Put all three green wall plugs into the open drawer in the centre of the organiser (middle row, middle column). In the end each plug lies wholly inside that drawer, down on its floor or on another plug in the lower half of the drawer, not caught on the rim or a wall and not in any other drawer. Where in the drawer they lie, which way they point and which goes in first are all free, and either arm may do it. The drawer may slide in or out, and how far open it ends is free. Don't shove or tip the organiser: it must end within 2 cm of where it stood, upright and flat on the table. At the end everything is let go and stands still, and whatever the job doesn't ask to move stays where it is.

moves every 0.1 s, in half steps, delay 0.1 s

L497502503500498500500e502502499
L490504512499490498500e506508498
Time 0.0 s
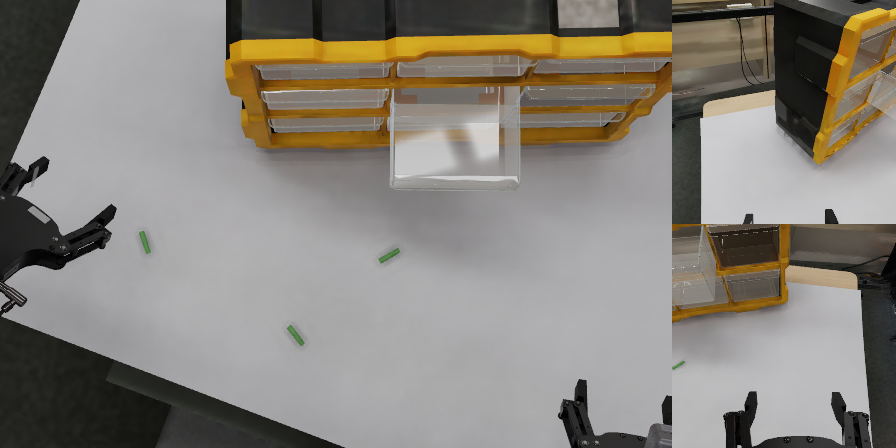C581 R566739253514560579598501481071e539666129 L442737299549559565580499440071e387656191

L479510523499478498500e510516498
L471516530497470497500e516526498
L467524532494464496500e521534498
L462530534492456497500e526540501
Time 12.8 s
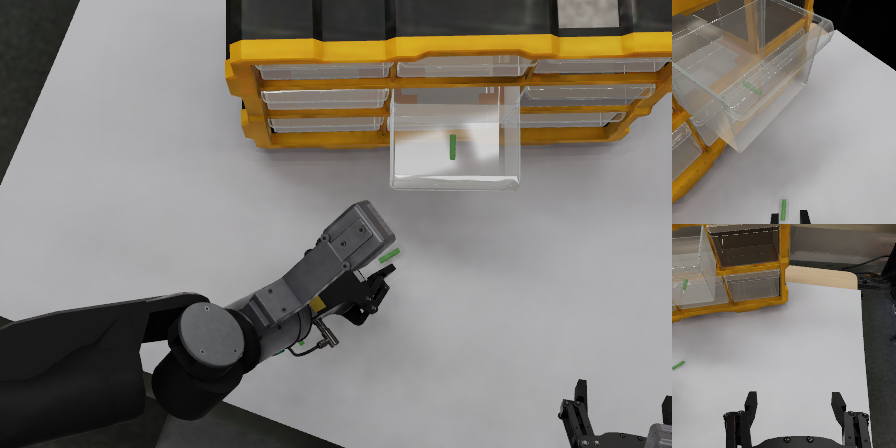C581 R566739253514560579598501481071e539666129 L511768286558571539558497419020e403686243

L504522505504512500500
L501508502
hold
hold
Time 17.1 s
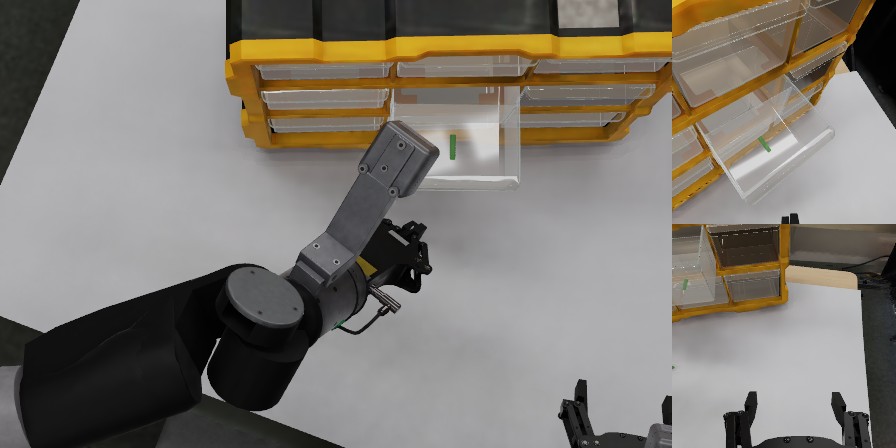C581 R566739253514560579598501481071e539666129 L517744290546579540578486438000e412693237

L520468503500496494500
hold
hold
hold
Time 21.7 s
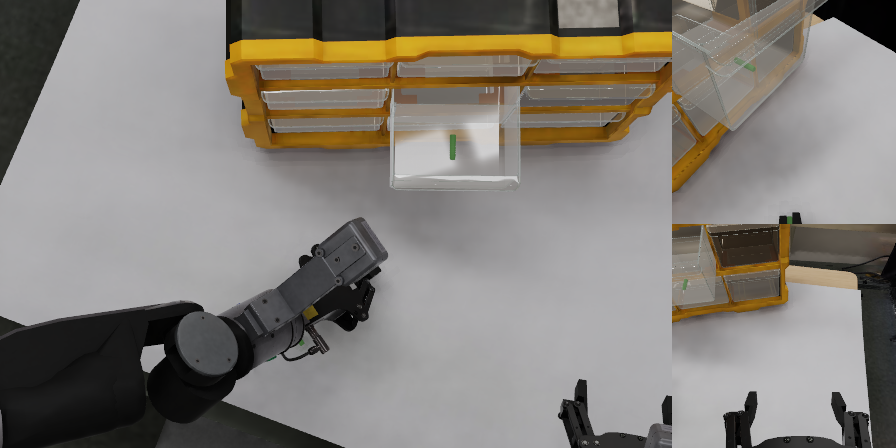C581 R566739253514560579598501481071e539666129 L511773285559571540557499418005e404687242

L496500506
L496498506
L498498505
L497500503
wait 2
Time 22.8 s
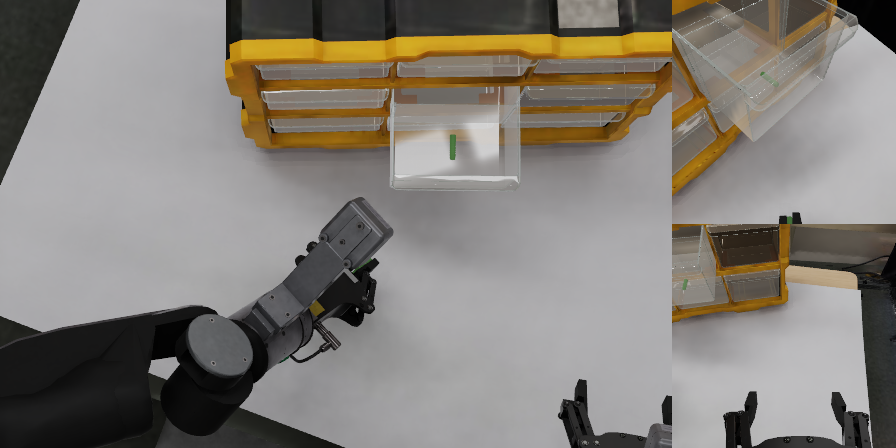C581 R566739253514560579598501481071e539666129 L511763286550575544570495429005e405688238

L559384509483462489496
L563382512486464486496
L562384517486464486496
L556398528486468486496
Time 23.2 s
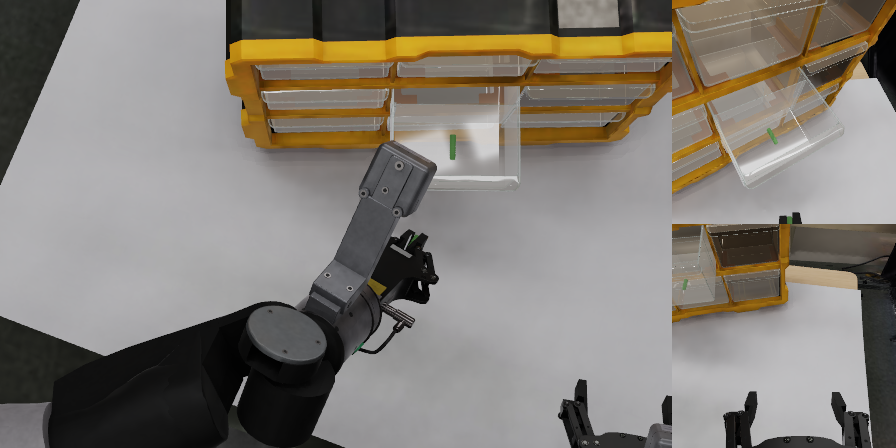C581 R566739253514560579598501481071e539666129 L521740289541577548586484452005e420696230

L551410538487474483496
L536444566491474486496e596510493
L528472584493472488496e583504511
L517510579493472494496
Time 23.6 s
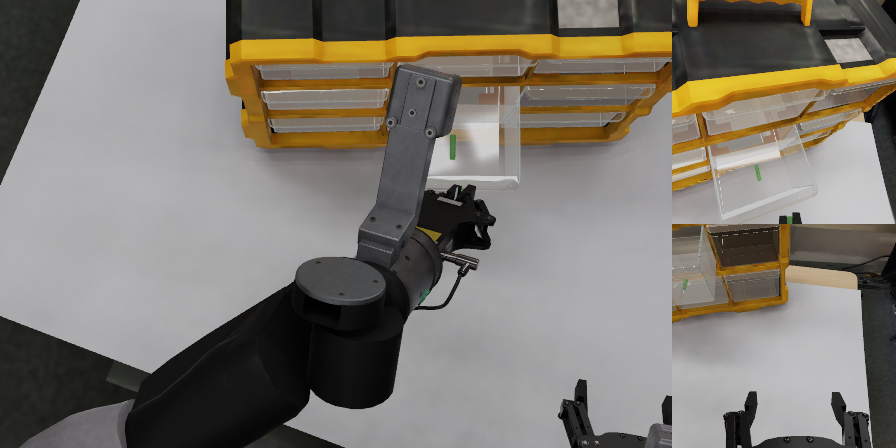C581 R566739253514560579598501481071e539666129 L530726298539578549592472472005e440700227

L516530569496476500496
L513544546490486506496
L514544531483492511496e541492546
L507540523483494513496e532492550
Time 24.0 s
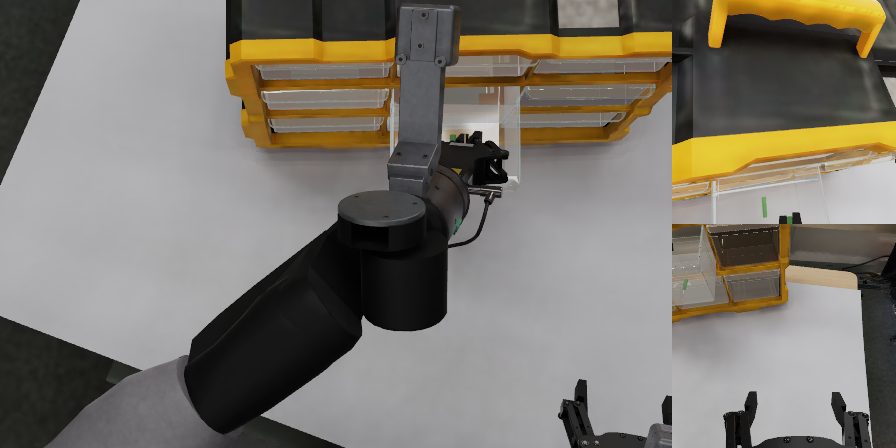C581 R566739253514560579598501481071e539666129 L532734309530582548595473487005e450699232

L504536522490496512496
L501536515492496512496
L497536510492496512496
L498526507493496509496e503494535
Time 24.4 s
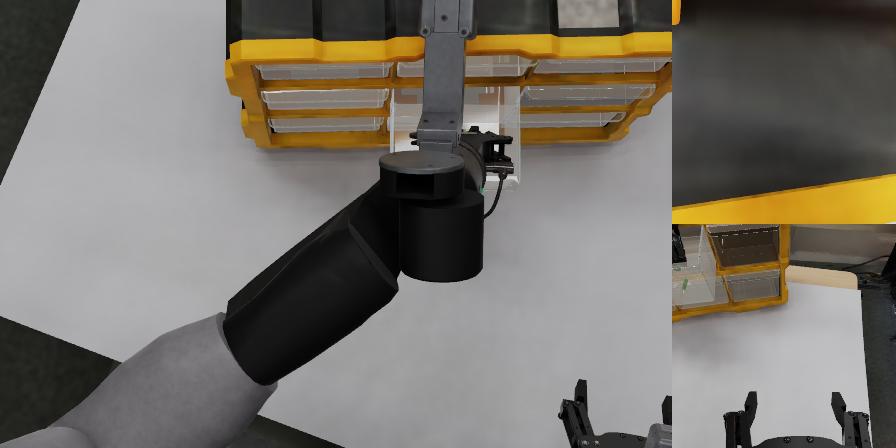C581 R566739253514560579598501481071e539666129 L532742313521589542598481493005e456698239

L498518505496498506496e493494537
L497506508501500504517
L501502502501500502517
L502500499500502500513
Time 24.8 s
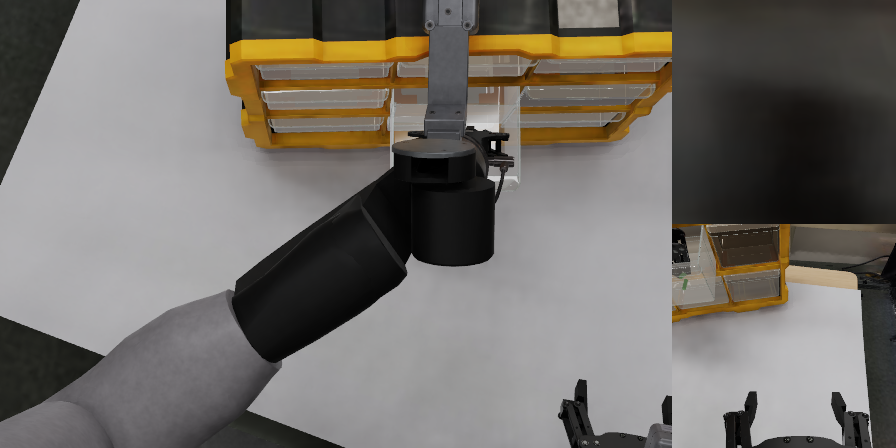C581 R566739253514560579598501481071e539666129 L531745313517590539599484495013e456697243

L503498501
L503498501
L504498500
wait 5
L506478498506502493500
L509458495510504488500
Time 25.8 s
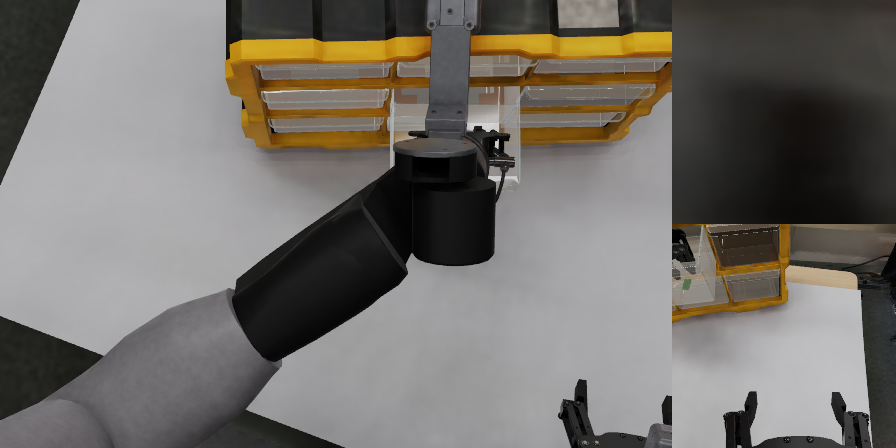C581 R566739253514560579598501481071e539666129 L532744314518590540598483494020e455697243

L504442483515506484500
L497434475520506479500e436510484
L484440470520508486500e432508485
L471448468518510497500
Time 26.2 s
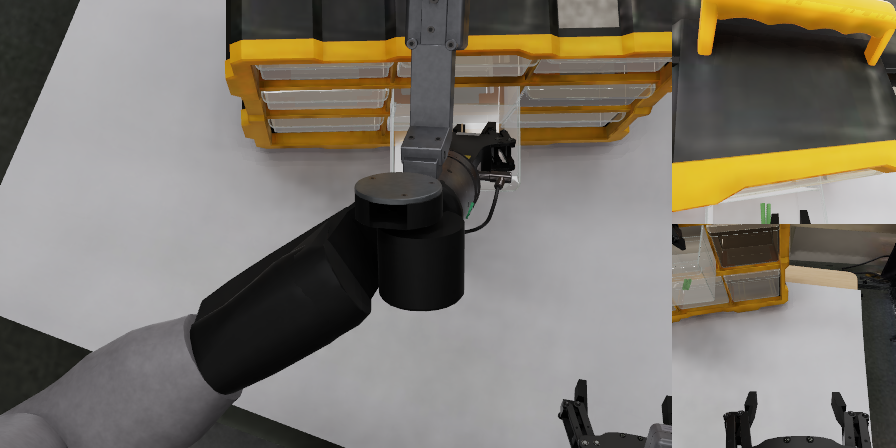C581 R566739253514560579598501481071e539666129 L532732311530581550595473488020e446698240

L440462472515510505500
L406472478511510511500
L380488484511510513500
L374496488512512510500e376474449
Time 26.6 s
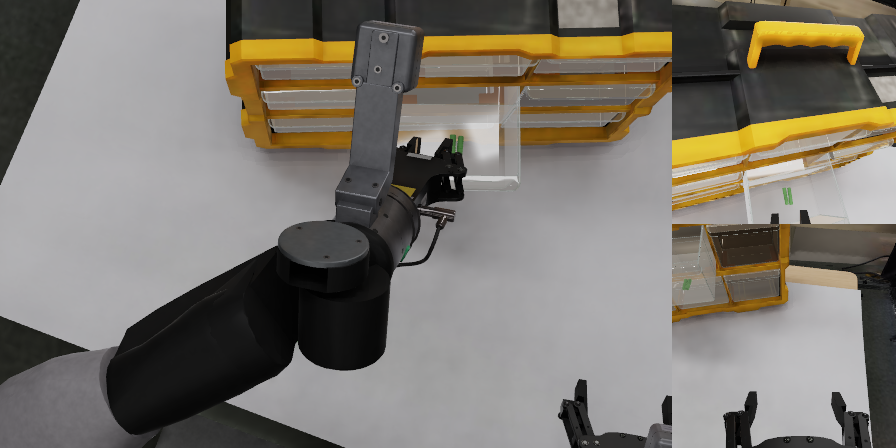C581 R566739253514560579598501481071e539666129 L519724306532577555595477477020e430697237

L371512487512514508500e359454445
L371520483511514506500
L366524487514514508500
L368526486512514510500
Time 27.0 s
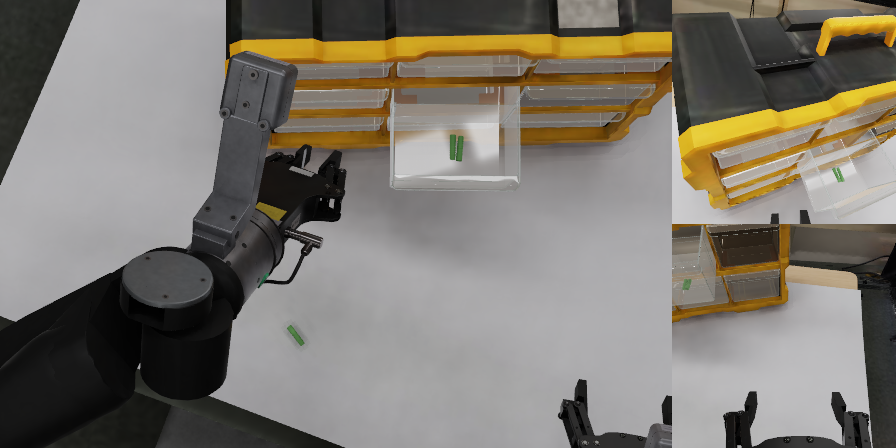C581 R566739253514560579598501481071e539666129 L495725304536572559592483465020e402686230

L368530486512514510540
L370530485512514508540
L367532482512514508537
L369536482512516508517
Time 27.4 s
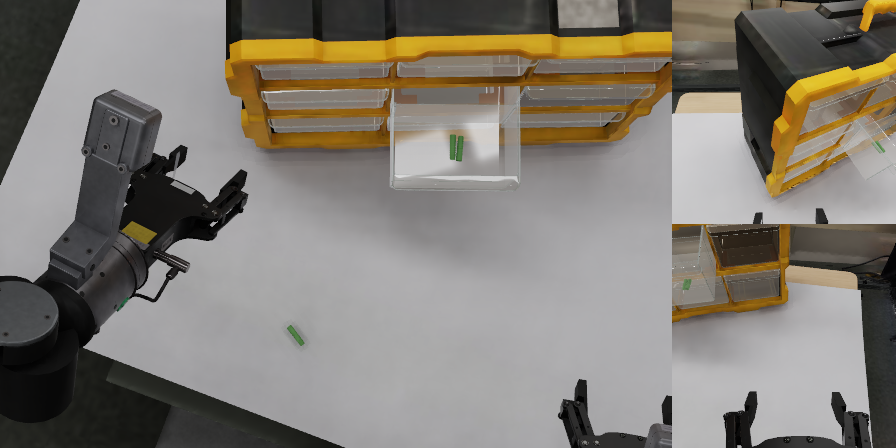C581 R566739253514560579598501481071e539666129 L470729302540566563589489455058e377658230

L377540481512518508507
L383540480511518506500e487412522
L413534480510516505500e493464475
L430526486508510503500
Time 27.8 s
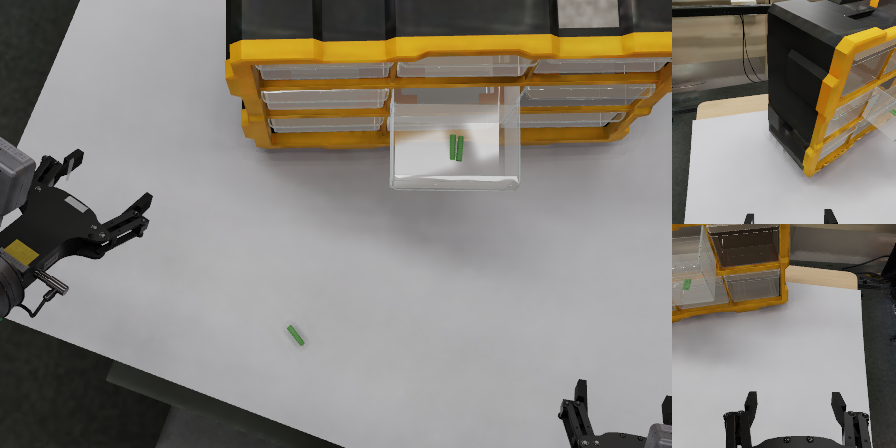C581 R566739253514560579598501481071e539666129 L449735300547560564582496443069e371634237

L466510496504504500500
L485504501e498502484
Le499504487
hold
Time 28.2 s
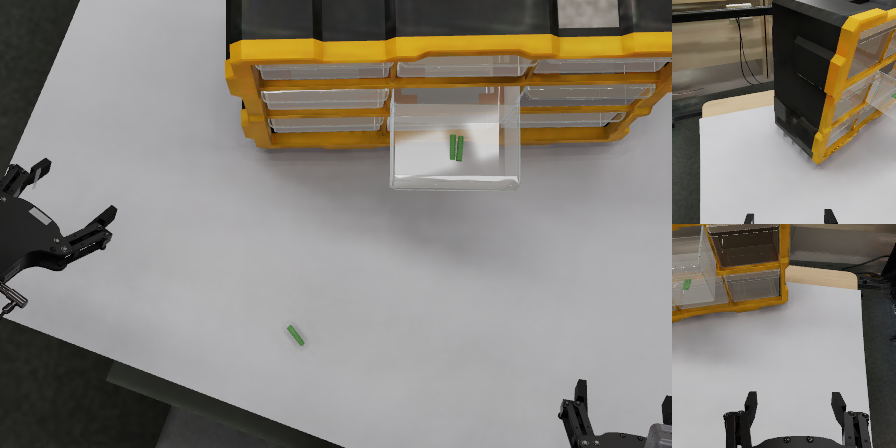C581 R566739253514560579598501481071e539666129 L443737299549559565580499440069e370633232

hold
hold
R493502505501498502500e501504502
R472506522502496506500e506516510
R440510544502490512500e512534521
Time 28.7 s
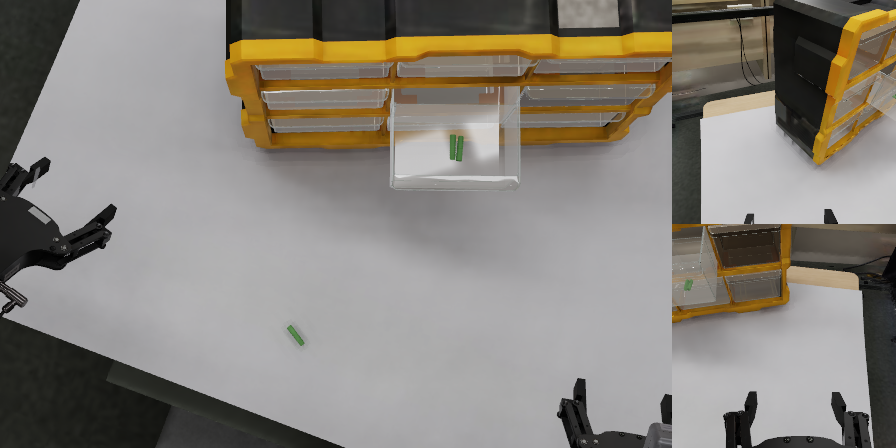C581 R564740253513560579598502482071e539667130 L442737299549558565580499441069e370634232

R409512565503482518500e520550535
R383510581504476522500e527562548
R358506589504468522500e534570560
R337498588503460520500e541572572
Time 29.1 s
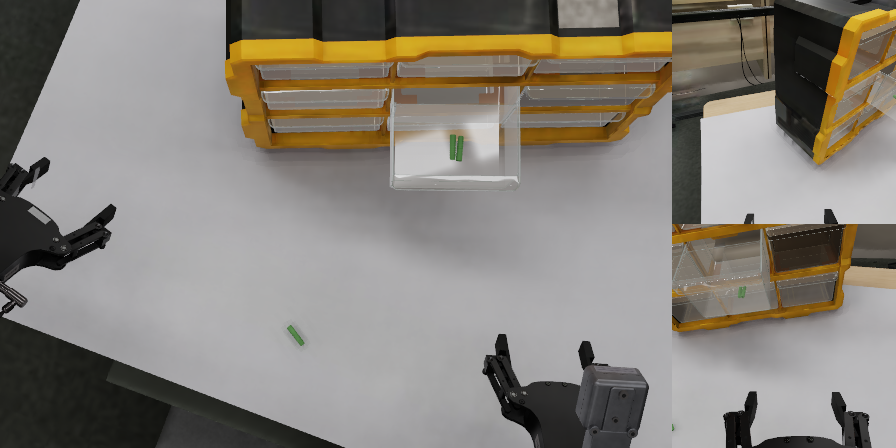C581 R544743266494560580599515495071e543677137 L442737299549558565580499441069e370634232

R322494579504454516500e547570585
R318494561502450510500e552566596
R324500539497444503500e556558607
R341508516495442493500e559548615
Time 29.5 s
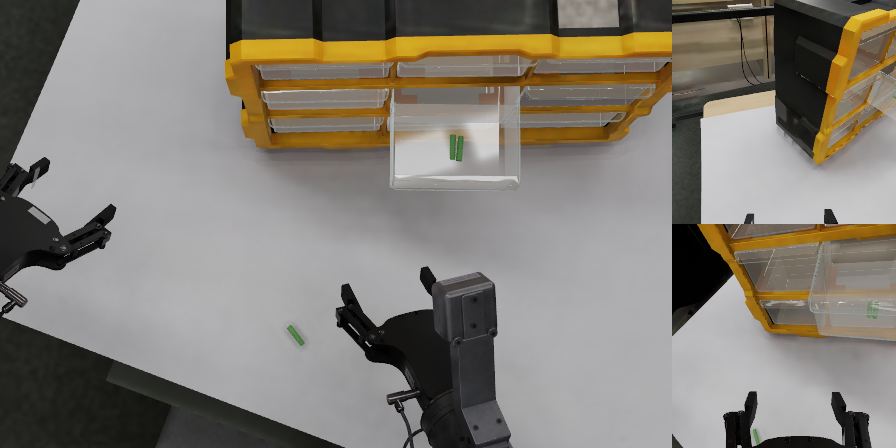C581 R508743279462558572593526527071e552690154 L442737299549558565580499441069e370634232

R367522495494442485500e560536616
R401540476493442477500e560522616
R440554467493446471500e559510615
R478566466493452464500e557498609
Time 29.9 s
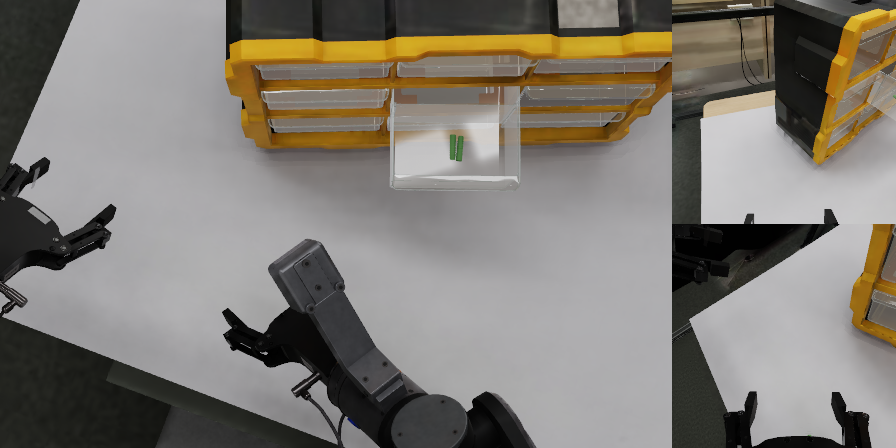C581 R482750275444568548577520561071e563696176 L442737299549558565580499441069e370634232

R512572470491460461500e551490600
R538572475491466461500e547482589
R554564484495472464500e541480574
R560552490497480469500e533478558
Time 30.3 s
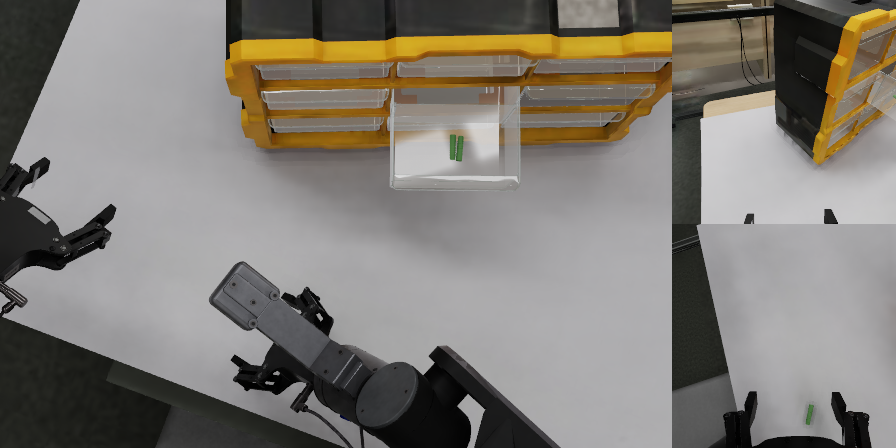C581 R484764268454584528560507579071e573695195 L442737299549558565580499441069e370634232

R552538495497486475500e525482542
R536522499498492484500e514490525
R516508502500498494500e506496510
R504504500
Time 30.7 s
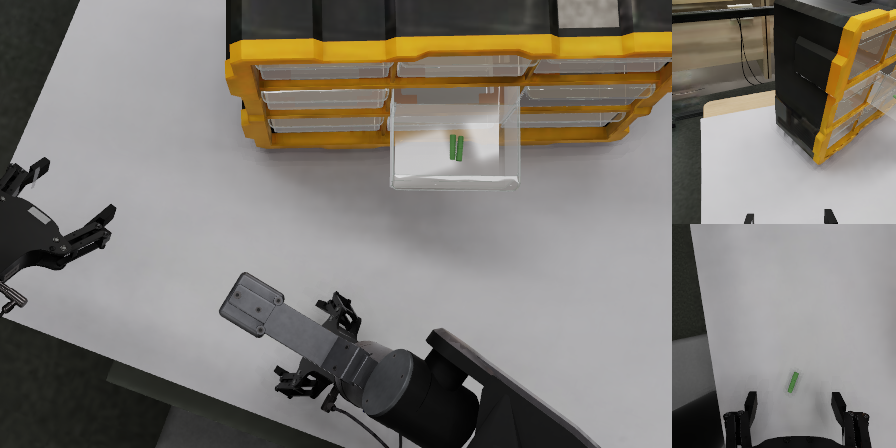C581 R492771267464590523554500584071e577692203 L442737299549558565580499441069e370634232

R502504499
hold
hold
hold
R498506501500500500460
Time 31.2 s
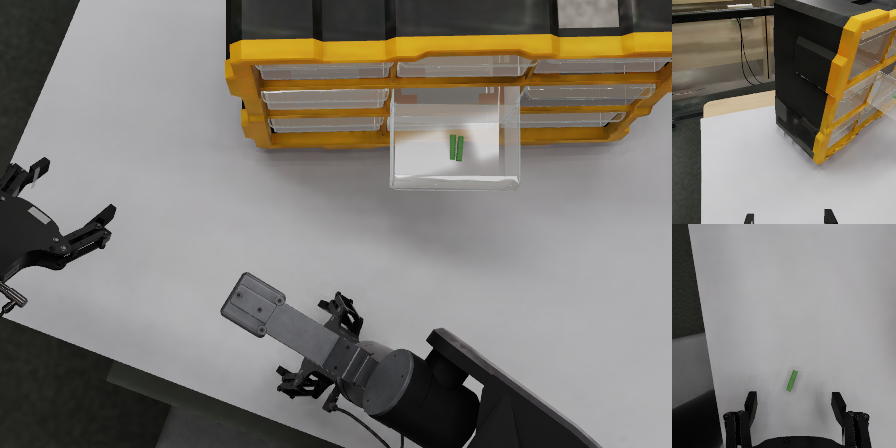C581 R493771267464591523554500584071e577692203 L442737299549558565580499441069e370634232

R493512505500498500460
R490516506500498500464
R488518507500498500482
R489518504500498500493
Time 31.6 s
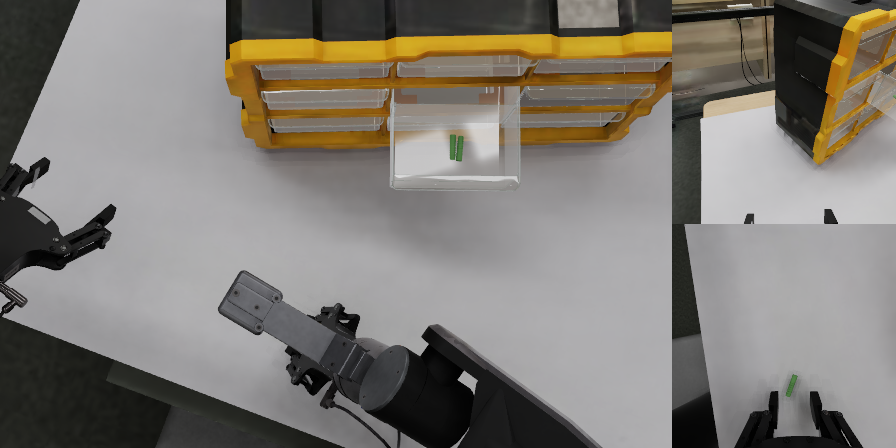C581 R492774267464591523553500585026e576692204 L442737299549558565580499441069e370634232

R490518506
R488522507
R486526508
R489518504
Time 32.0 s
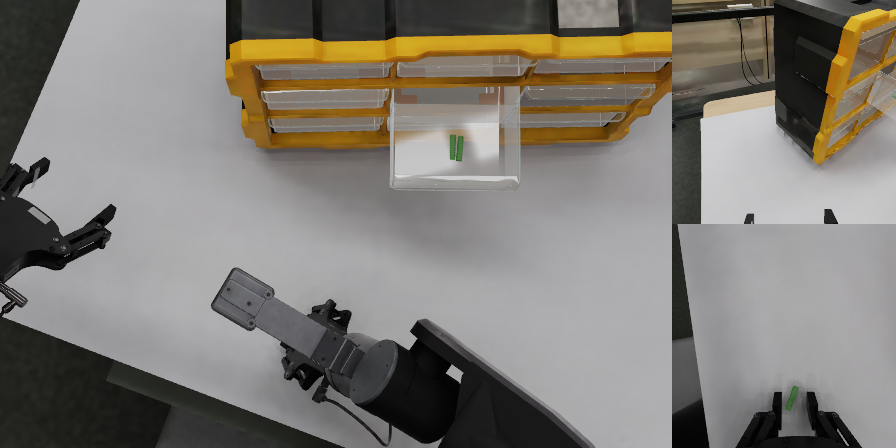C581 R490778269464591523553500585022e573693206 L442737299549558565580499441069e370634232

R494510502
R498506501
R500506500
R500504500
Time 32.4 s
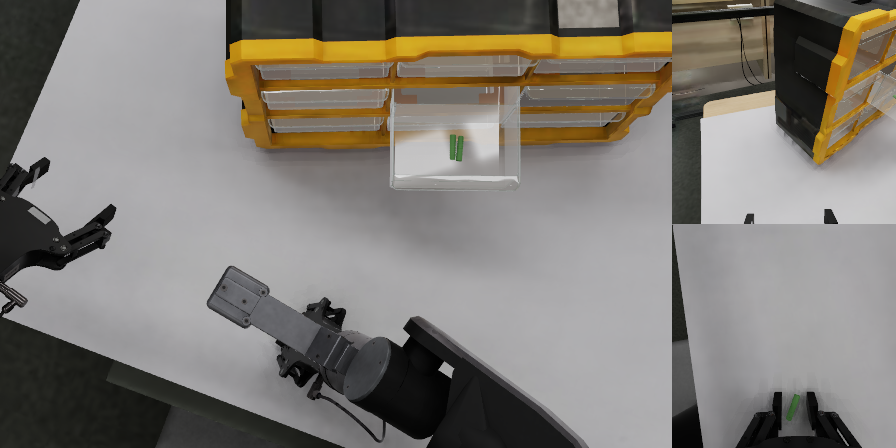C581 R489780269464590523553500585022e572693206 L442737299549558565580499441069e370634232

R501504497
R501504497
R501504497
R501504497
R501504497
R501504497
R501504497
R501504497
R503502497
R503504497
R501502497
R501502497
R501504497500500500491
R501504497500500500491
R502504495497500499494
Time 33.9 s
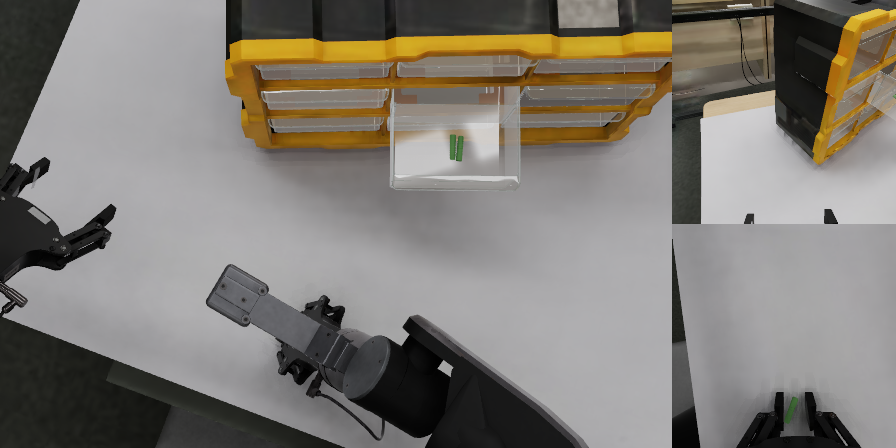C581 R489780270464590523553499585017e571693207 L442737299549558565580499441069e370634232

R500504496
R501504497500500500487
R501504497500500500488
R499502498500500500495
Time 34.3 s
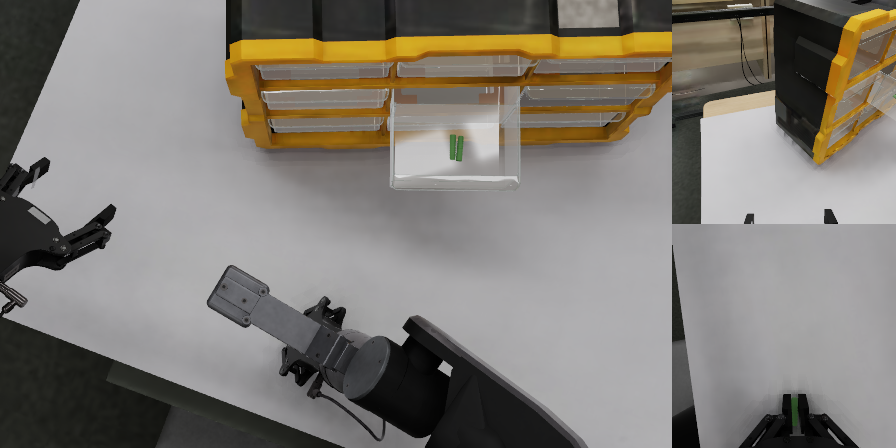C581 R489781270464591523553500585005e571693207 L442737299549558565580499441069e370634232

hold
R500492500
R501480497
R506458498
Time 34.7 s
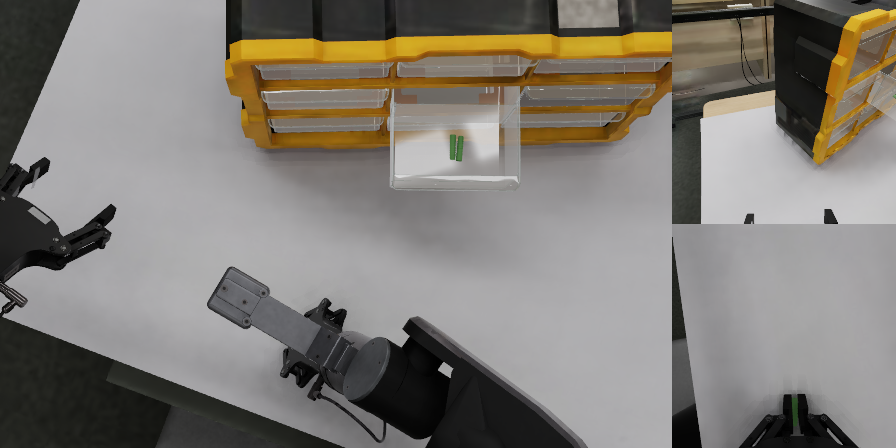C581 R489780269465591522553500585005e572693206 L442737299549558565580499441069e370634232

R508442499
R506460504
R501484508
R500494506
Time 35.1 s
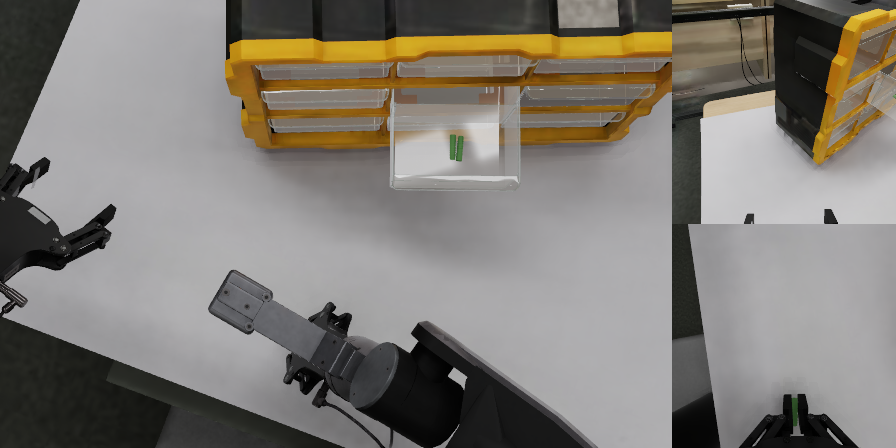C581 R490773267464591522553500585005e575692205 L442737299549558565580499441069e370634232

R500494506
R500494506
R498494507
R500496504
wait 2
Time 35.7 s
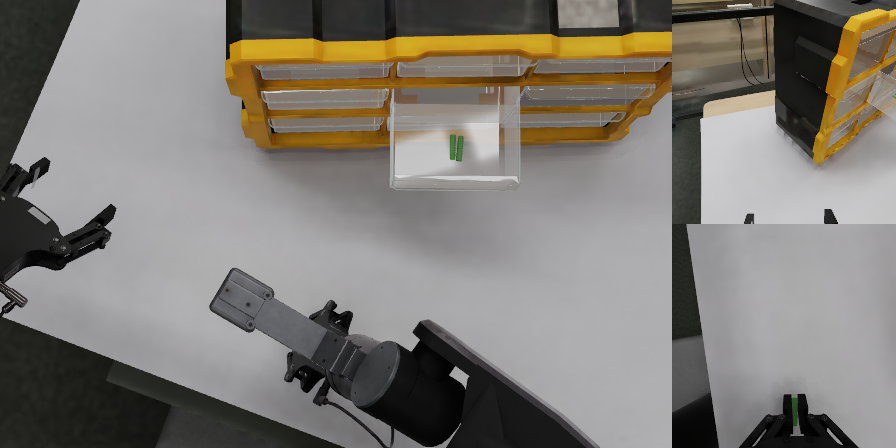C581 R490773268464591522553500585005e575692205 L442737299549558565580499441069e370634232

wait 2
R510480503499510503497
R517458504499520503497
R537434514500532506497
R552416519499540509497
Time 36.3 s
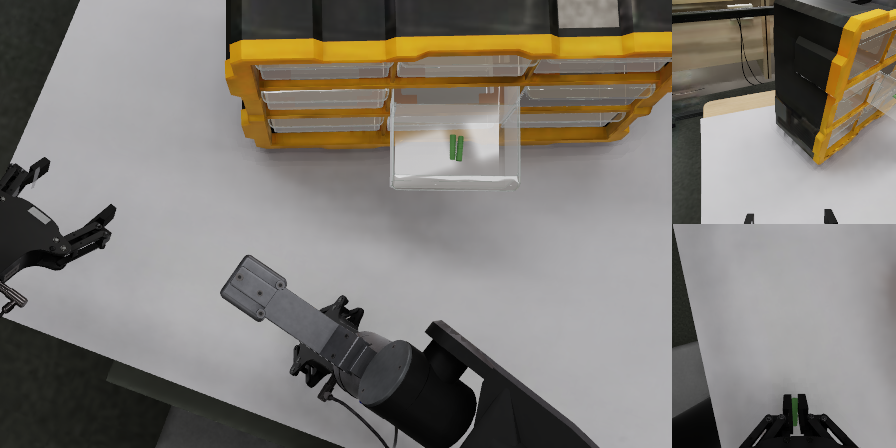C581 R493766270465590526561501579005e576693201 L442737299549558565580499441069e370634232

R567410530499544509497
R566408533500544511497
R566410539501544508497
R562410545503544507497e535482512
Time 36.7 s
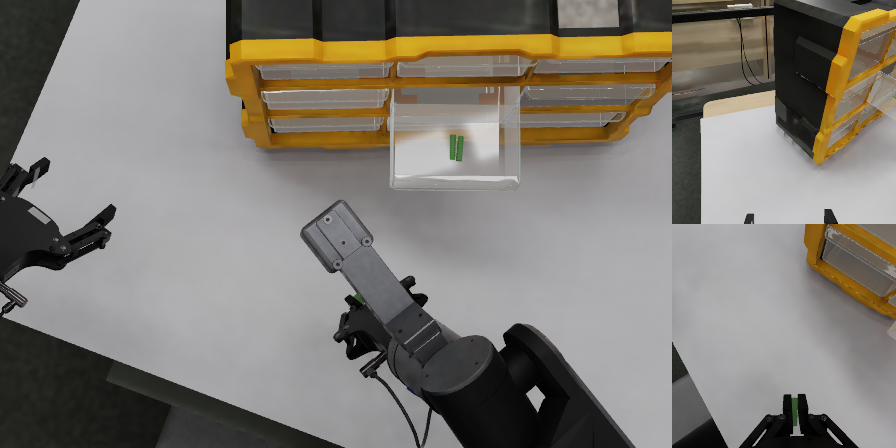C581 R506748276469588535582506557005e576694190 L442737299549558565580499441069e370634232

R572406560504542505497e533484530
R577398571506544504497
R566418588508542503497
R544444597507536508497e474508551
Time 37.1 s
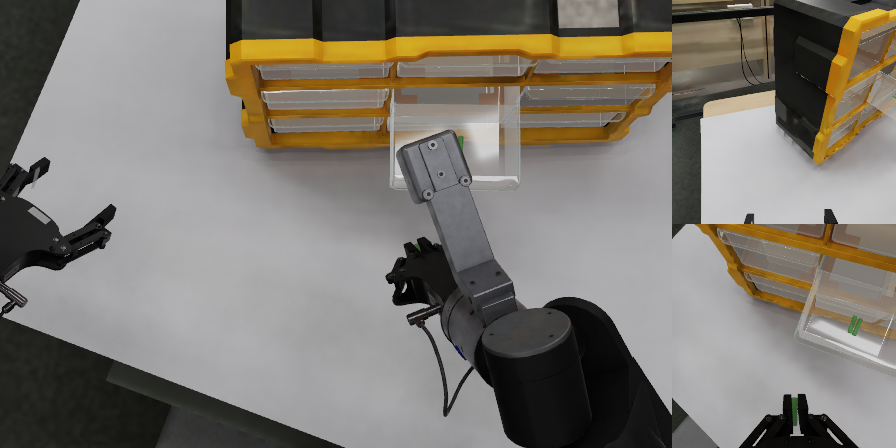C581 R520731287478587545595509529005e578692194 L442737299549558565580499441069e370634232

R529482598507532508497e488498558
R527506603508530503497
R510532571497520499497
R496544546490514495497e486490559
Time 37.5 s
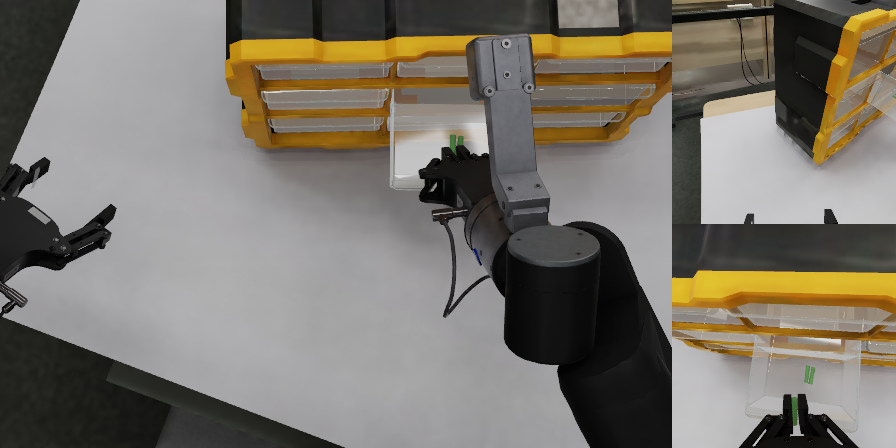C581 R527728306486584553599512508005e574693204 L442737299549558565580499441069e370634232

R494548528486508491497e494484558
R502544523484504487497
R501542513487504488497
R500540506489502489497
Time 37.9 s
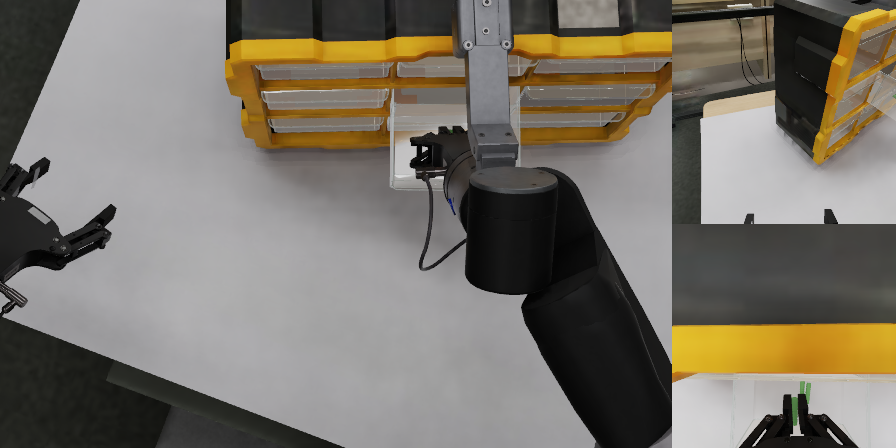C581 R527737312495589545600506500005e571691215 L442737299549558565580499441069e370634232

R500532500491502493497e509484529
R502524499493502494497e517480528
R510512503499500492518
R504506500499500496518
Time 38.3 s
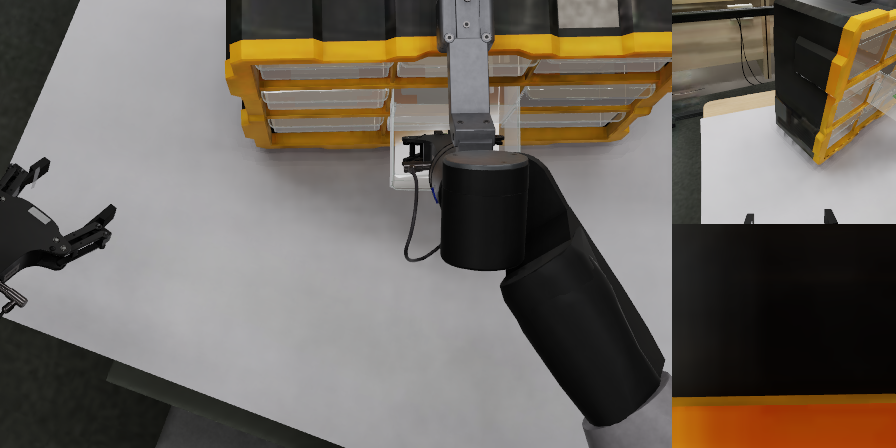C581 R527743312499592540600501498006e571689219 L442737299549558565580499441069e370634232

R502502499499500498514
hold
hold
hold
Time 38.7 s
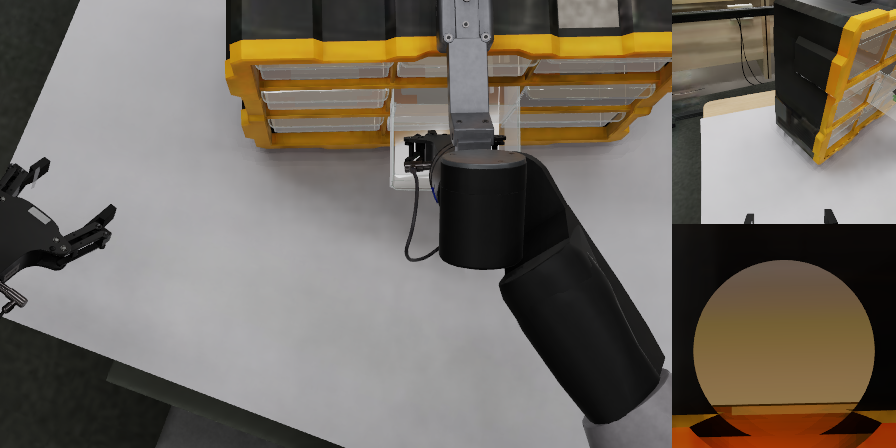C581 R527743312501592540600500498021e572689219 L442737299549558565580499441069e370634232

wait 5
R496482500505498507500
R494462500509496512500
R498444490516496515500
R499434481524494517500e568484453
R509444469521492511500e573476451
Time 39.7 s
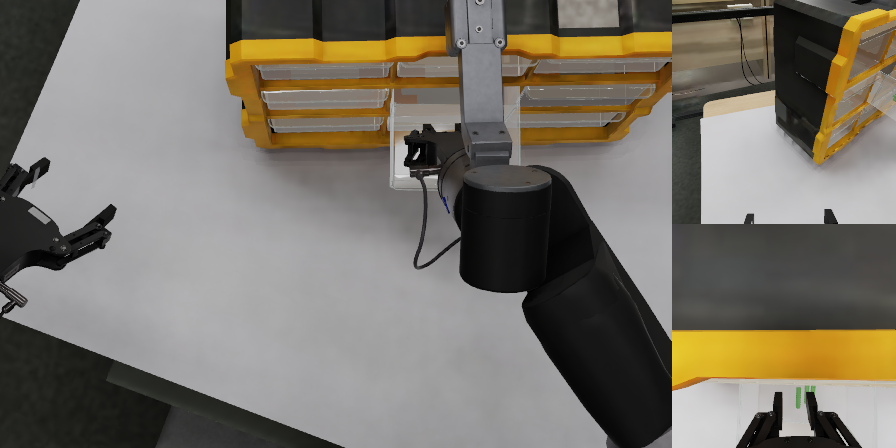C581 R525735311491587548600509502021e577688215 L442737299549558565580499441069e370634232

R522454462517488504500
R544466453515482499540
R567474446512480493540
R585486442512478493537
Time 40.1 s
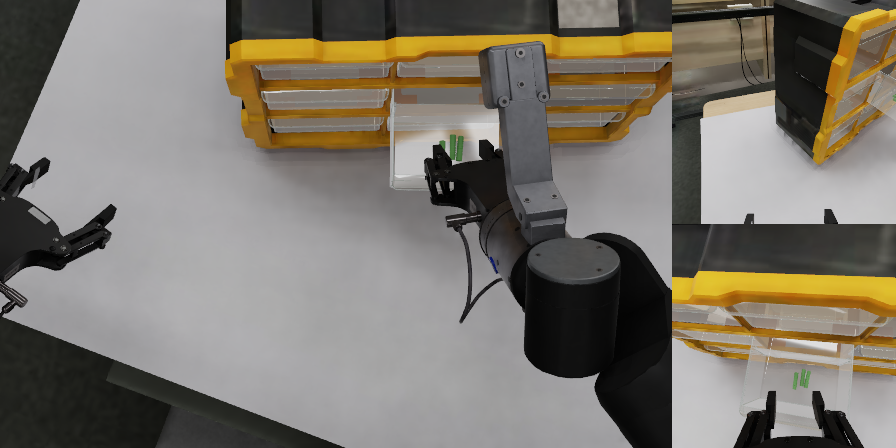C581 R530726304482580557598511514043e592681203 L442737299549558565580499441069e370634232

R587494441516474496518
R593510436514472497507
R590520433512472498500
R571520449508478499500
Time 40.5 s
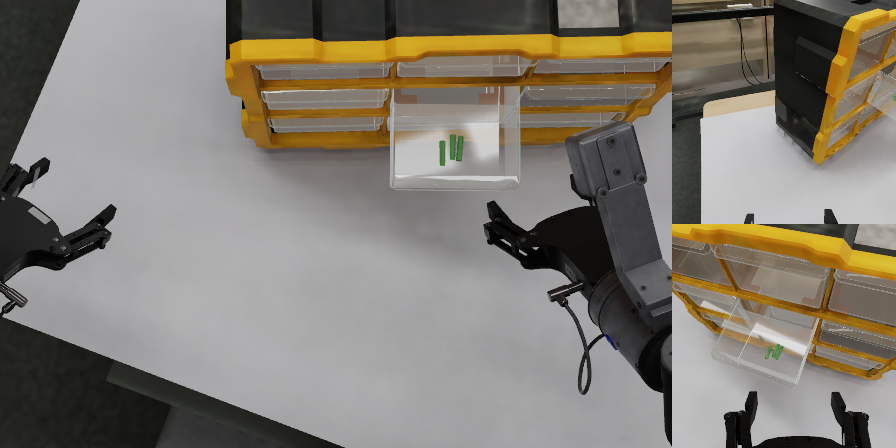C581 R545724293470572562593508535070e608663186 L442737299549558565580499441069e370634232

R548516464504482499500
R523508483502492499500
R512506493
R501502497
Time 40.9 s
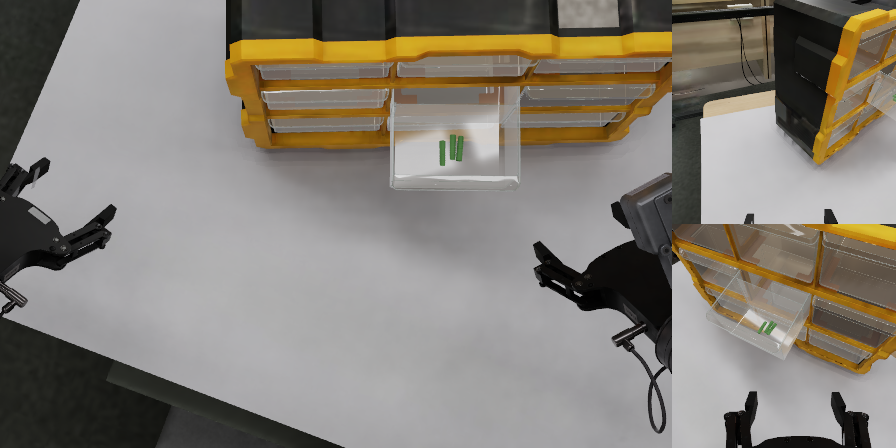C581 R553726287464570562589506545070e612653179 L442737299549558565580499441069e370634232

hold
hold
hold
hold
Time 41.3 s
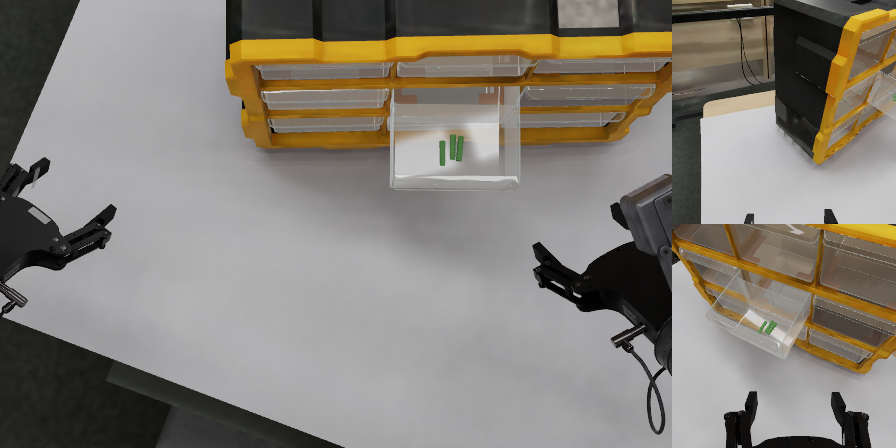C581 R553726287464570562589506545070e612653179 L442737299549558565580499441069e370634232

hold
hold
hold
hold
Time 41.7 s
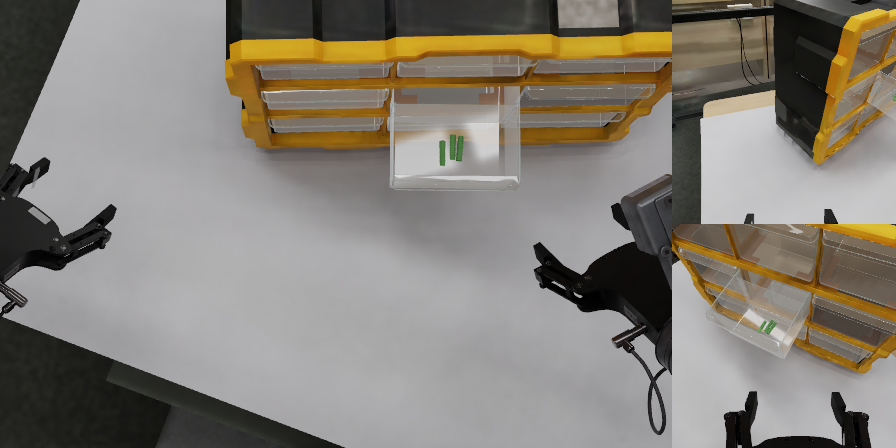C581 R553726287464570562589506545070e612653179 L442737299549558565580499441069e370634232

hold
hold
hold
hold
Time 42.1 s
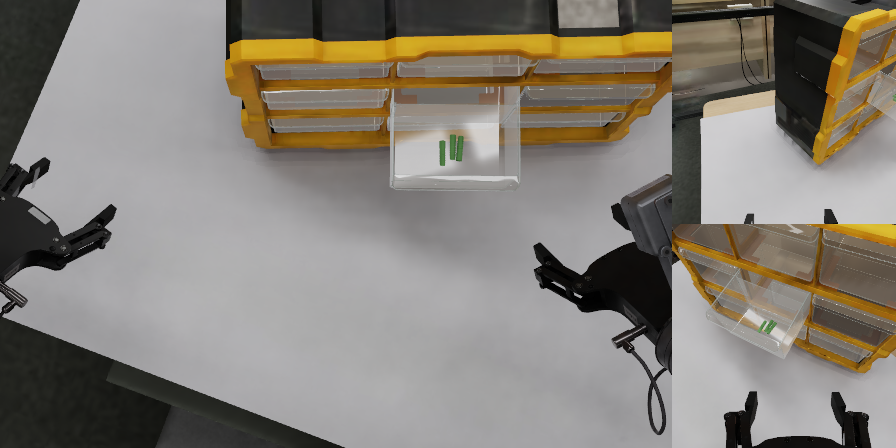C581 R553726287464570562589506545070e612653179 L442737299549558565580499441069e370634232

done
